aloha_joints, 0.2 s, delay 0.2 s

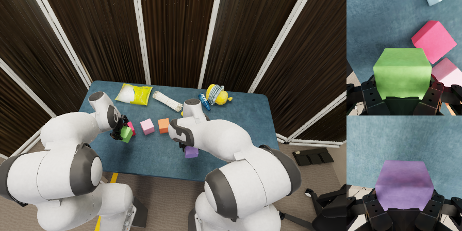R joints -7 -8 29 -150 7 124 -40, 319 -114 135, -30 -8 -95, 21 -98 2, 68. L joints 8 -13 1 -156 -14 138 -100, 379 281 148, -3 -17 -98, 96 -26 1, 66. Camera -86 -36 1099, 54 4 -84, 8 -100 1
[0.142, -0.229, 0.009, -2.716, -0.250, 2.411, -1.747, 0.78, -0.117, -0.146, 0.507, -2.614, 0.122, 2.172, -0.702, 0.80]

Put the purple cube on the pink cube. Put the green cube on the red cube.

[0.176, -0.093, -0.021, -2.562, -0.276, 2.441, -2.092, 0.31, -0.096, 0.035, 0.540, -2.402, 0.187, 2.122, -0.361, 0.33]
